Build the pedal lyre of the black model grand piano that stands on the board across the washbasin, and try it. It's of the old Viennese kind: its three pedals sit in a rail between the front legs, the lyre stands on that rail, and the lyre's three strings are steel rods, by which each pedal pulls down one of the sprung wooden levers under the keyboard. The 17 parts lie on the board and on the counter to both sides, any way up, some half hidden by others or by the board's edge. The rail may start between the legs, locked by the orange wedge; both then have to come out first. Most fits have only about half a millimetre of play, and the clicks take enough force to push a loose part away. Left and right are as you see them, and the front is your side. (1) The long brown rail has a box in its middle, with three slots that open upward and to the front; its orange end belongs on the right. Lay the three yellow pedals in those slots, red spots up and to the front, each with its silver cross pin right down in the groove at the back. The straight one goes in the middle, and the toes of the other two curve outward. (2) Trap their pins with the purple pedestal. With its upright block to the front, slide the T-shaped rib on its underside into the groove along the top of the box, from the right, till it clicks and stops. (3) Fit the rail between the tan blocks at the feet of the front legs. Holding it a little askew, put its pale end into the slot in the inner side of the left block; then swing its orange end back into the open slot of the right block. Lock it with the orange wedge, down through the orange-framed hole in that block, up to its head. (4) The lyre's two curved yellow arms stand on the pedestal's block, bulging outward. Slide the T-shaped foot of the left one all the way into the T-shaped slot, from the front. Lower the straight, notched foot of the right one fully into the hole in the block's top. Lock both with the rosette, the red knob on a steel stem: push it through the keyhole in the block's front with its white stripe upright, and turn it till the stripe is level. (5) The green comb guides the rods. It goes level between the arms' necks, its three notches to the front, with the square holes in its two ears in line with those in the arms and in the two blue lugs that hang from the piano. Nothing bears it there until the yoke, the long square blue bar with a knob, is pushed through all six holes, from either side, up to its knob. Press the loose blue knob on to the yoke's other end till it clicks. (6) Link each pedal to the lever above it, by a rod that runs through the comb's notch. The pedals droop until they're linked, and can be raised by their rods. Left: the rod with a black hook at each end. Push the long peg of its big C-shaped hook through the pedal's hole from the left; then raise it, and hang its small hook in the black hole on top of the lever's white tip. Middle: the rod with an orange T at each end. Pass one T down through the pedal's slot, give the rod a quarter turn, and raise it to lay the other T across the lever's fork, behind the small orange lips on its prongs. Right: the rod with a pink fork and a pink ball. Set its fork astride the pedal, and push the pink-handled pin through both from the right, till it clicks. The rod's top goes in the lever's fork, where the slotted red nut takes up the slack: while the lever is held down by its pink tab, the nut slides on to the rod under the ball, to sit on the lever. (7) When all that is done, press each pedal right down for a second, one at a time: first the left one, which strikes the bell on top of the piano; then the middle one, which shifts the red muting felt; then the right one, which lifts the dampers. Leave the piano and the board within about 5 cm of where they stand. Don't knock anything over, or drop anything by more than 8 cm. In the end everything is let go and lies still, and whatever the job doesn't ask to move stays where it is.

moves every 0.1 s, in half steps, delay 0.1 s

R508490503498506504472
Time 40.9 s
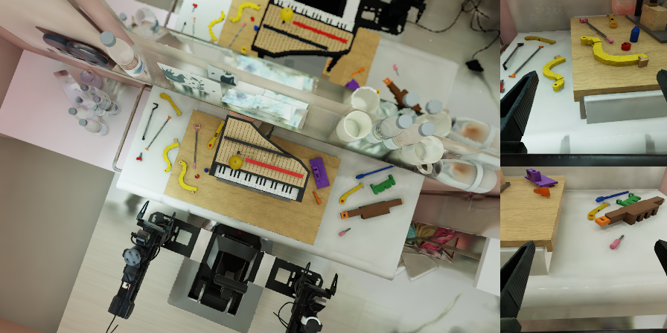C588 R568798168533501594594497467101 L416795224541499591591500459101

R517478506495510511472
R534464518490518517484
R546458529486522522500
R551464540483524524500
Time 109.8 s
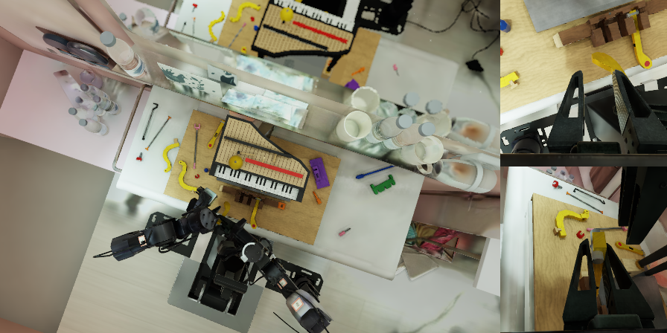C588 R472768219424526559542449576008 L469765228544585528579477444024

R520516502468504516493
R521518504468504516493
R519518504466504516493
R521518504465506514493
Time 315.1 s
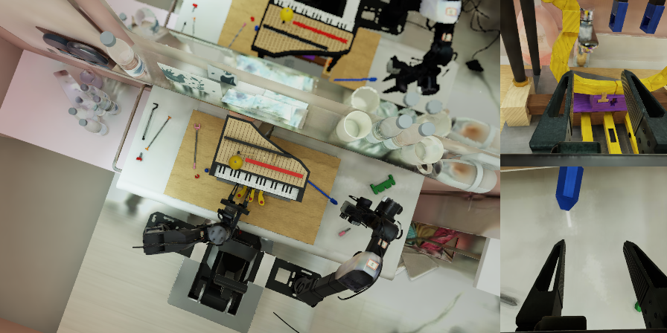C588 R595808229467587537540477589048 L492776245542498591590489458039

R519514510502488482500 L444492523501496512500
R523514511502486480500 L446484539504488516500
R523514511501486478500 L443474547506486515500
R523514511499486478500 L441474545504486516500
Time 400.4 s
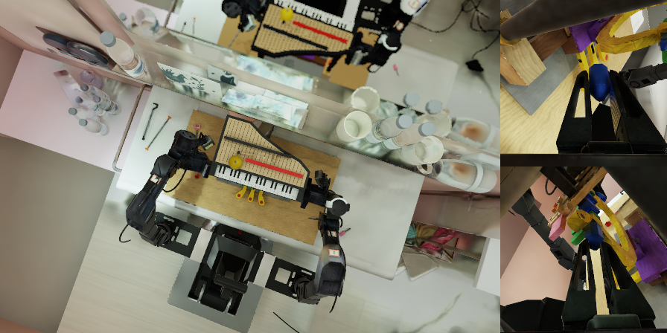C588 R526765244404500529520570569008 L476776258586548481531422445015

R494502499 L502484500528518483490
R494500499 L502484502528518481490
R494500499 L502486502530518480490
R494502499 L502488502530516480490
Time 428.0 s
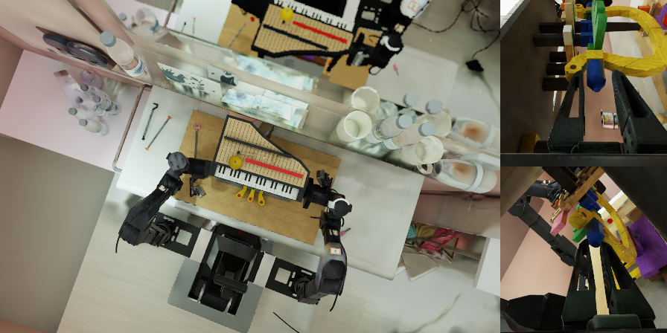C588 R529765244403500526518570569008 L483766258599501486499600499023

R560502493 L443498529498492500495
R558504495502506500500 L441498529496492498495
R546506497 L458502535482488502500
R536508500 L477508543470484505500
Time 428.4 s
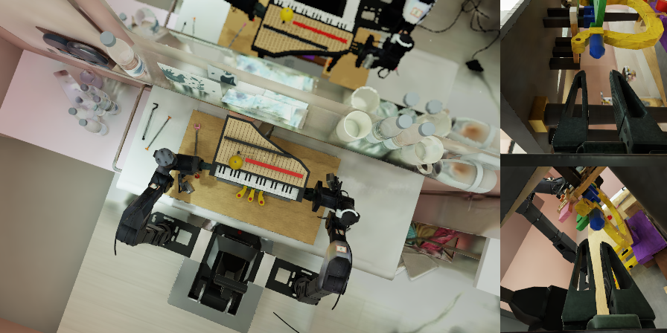C588 R536764241404499527519570569008 L473766262599500488500600497019

R524508501 L489510542464484506500
R519506504 L491510541464486506500
R517506504 L492512539462486506500
R517504504 L493512541462484506500
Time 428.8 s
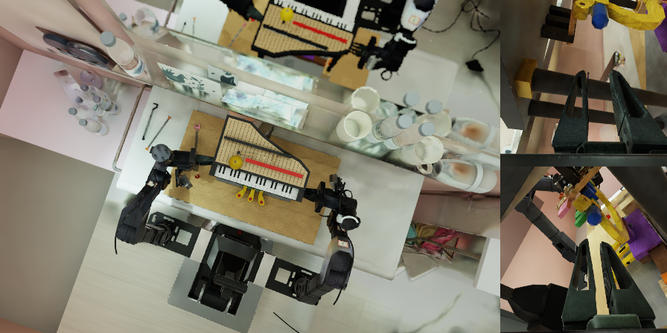C588 R538765241404499527519570569008 L471767269600502496497595470019

R516500502 L491512539462484506500
R514500502 L491512539462484504500
R514500502 L490512537462484504500
R514500500 L490514537462484504500
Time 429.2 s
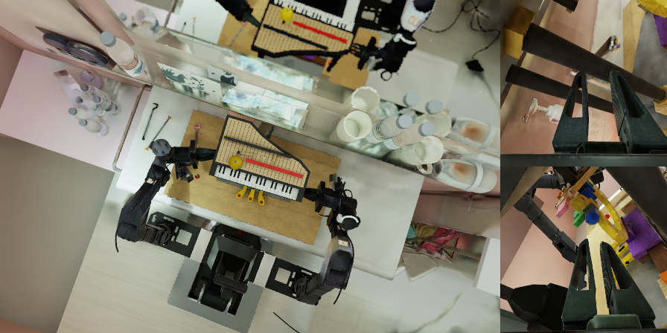C588 R538766241404499527519570568008 L471769275600506504497584445019

R514500500 L488514538462484504500
R514498502 L486516538462484502500
R514498502 L486516538462484502500
R514500500 L486516536464484502500
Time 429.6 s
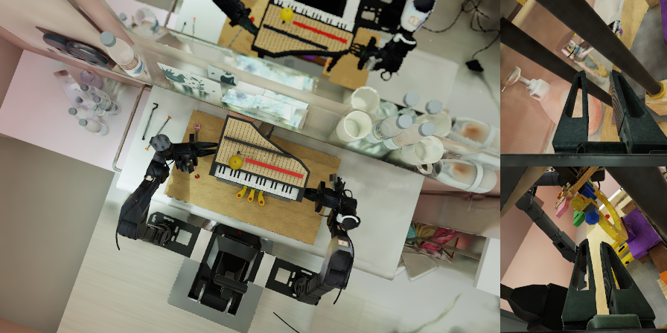C588 R538766241404499527519570568008 L469772279599509510501568427019

R514500500 L486516536464482502500
R514500500 L484516536462482502500
R514498500 L484516534462482502500
R514498502 L482516534464482500500
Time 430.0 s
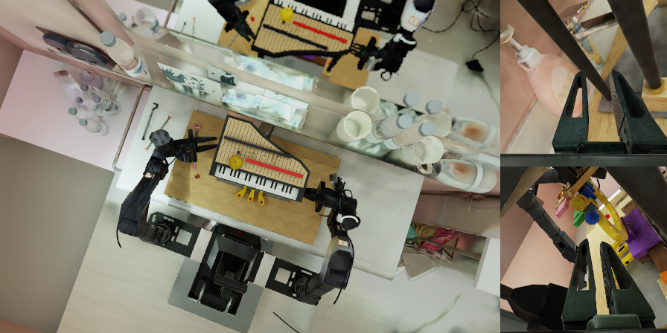C588 R538766241404499527519570568008 L468774285598514517508547412019

R514498502 L482518532464482500500
R514500500 L482520534462482500500
R514500500 L482518532464482500500
R514498500 L482518532464480500500
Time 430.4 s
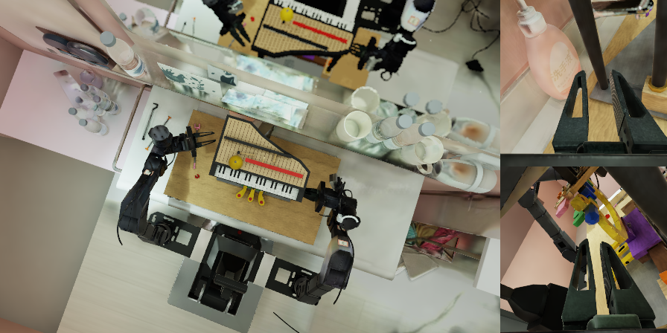C588 R538766241404499527519570568008 L465777290595520523519519404019

R514498500 L479518531464480500500
R514498500 L479518529466480500500
R514498502 L477518531464478498500
R512500501 L477520529464478498500
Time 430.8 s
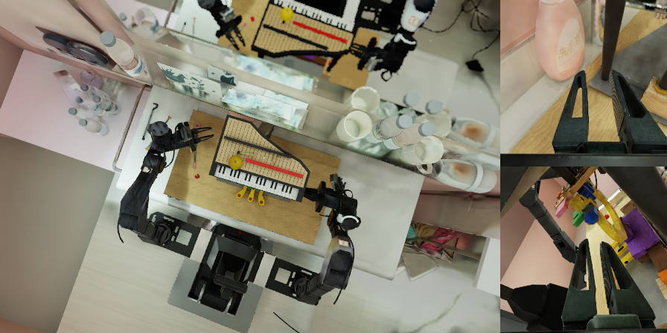C588 R539766241404499528519570568008 L463780293593525528530497405019

R506500499 L477520527466478498500
R506498499 L477520527466480498500
R504498500 L475520527466478498500
R504498500 L475522527466476498500
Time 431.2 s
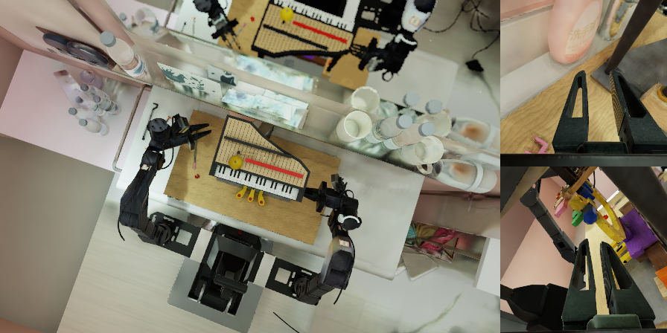C588 R539766241404499528520570568008 L460783298589531534543471415019

R506500501 L476520523468480498500
R504500502 L478516519474482499500
R504498500 L478514519478484499500
R504500500 L482512514482486498500
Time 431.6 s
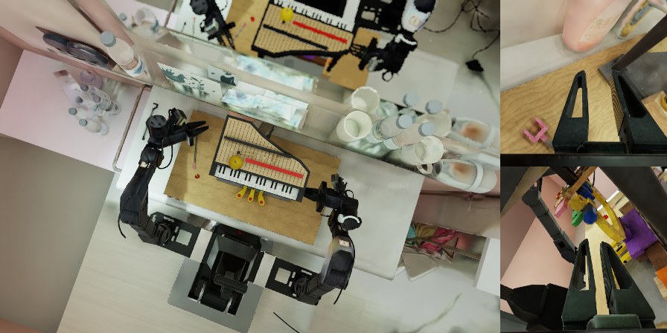C588 R539766241404499528520570568008 L457785300586536537551454427019

R504498500 L482514516482486498500
R504498500 L482514514482486500500
R504498500 L480514514482486500500
R504498500 L485510512490490499500
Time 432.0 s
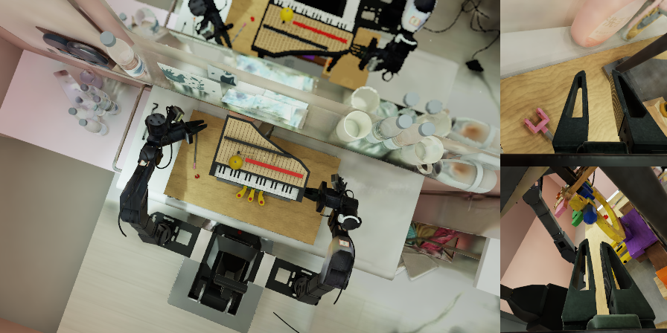C588 R539766241404499528520570568008 L456787301584539539555447436019

R504500500 L489508509496494500500
R504500502 L491506507
L491506505
L491504505
L491504505
L491504507
L491504505
L491504505
L491504505
L491504505
L491504505
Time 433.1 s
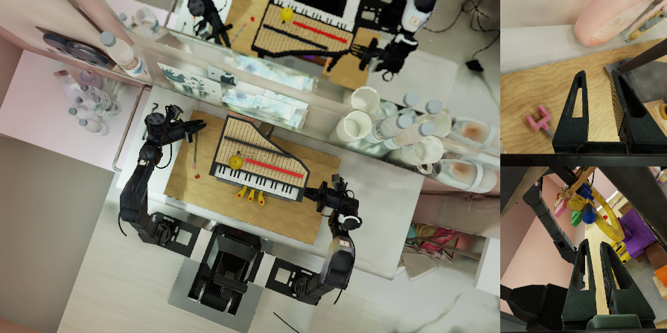C588 R540766241404499529520570568008 L455787302583540539556445438019

L493502505
L495502505
L495504505
L495504505
L494504503
L494504503
L495504505
L495502505
L494504503
L494504503
L495502505
L495502505
L494504503
R498498498 L487508508486488498500
R494496499 L479510512473480495500
R494496499 L474518517469476496500
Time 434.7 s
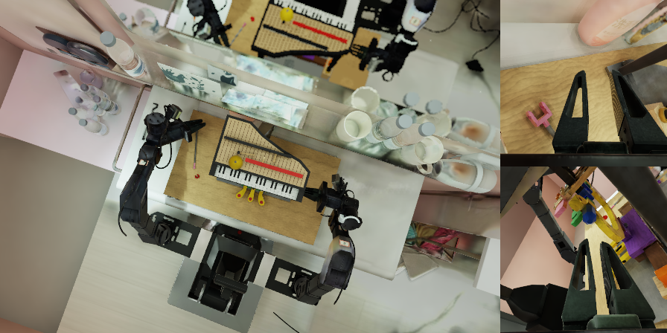C588 R540766241404499529520570568008 L454788303581541540558440445019

R496498498 L474524519468476498500
R496498498 L474524515468476498500
R496498498 L474520515467474496500
R496498498 L473518513469474496500
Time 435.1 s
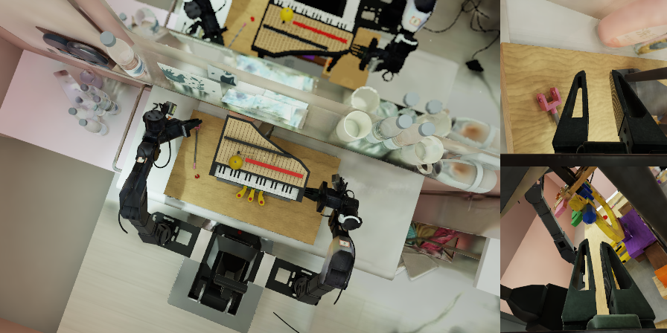C588 R540766241404499529520570568008 L450791305576549543563428471019

R496498498 L473520513471474495500
R496498498 L473520513471474495500
R496498498 L471520511471474495500
R496498498 L471518509471474495500
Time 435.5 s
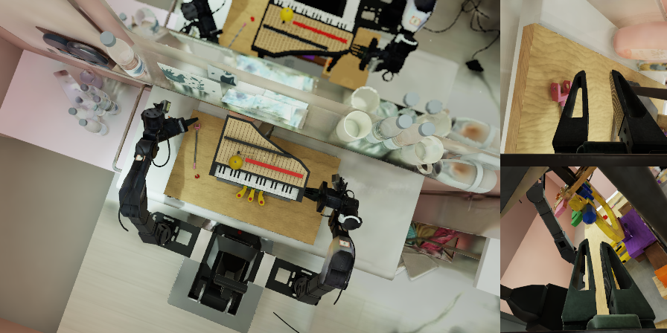C588 R540765241404499529520570568008 L446795307570556545562422501019

L471518509471472495500
L471518509471472495500
L471518507471472495500
L471518507471472497500
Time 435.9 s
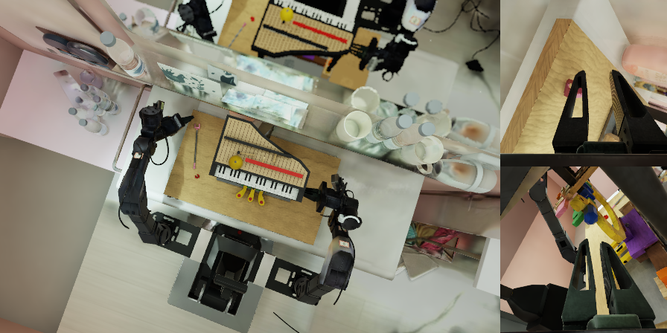C588 R539765241404499528520570568008 L442797308564562546557422526019

L470518505473472497500
L470518505473470495500
L468518504473470495500
L468518504475470497500
